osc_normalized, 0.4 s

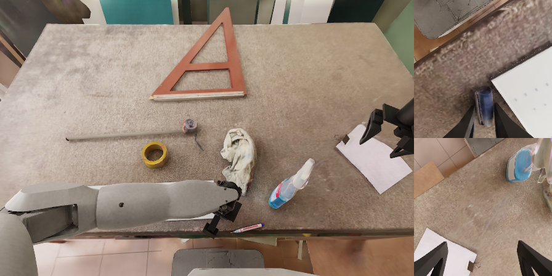R 394 -364 345, -21 14 -97, 53 85 1, 71. L 302 6 13, 0 1 -100, 50 87 1, 19. Base. Head 0 61. Camera 162 61 796, 49 0 -87, 0 -100 0

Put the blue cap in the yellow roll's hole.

[0.000, 0.000, 0.000, 0.000, 0.000, 0.000, -0.59, -0.001, -0.017, 0.001, -0.010, 0.000, -0.011, 1.00, 0.000, 0.000, 0.000, 0.000, 0.000]
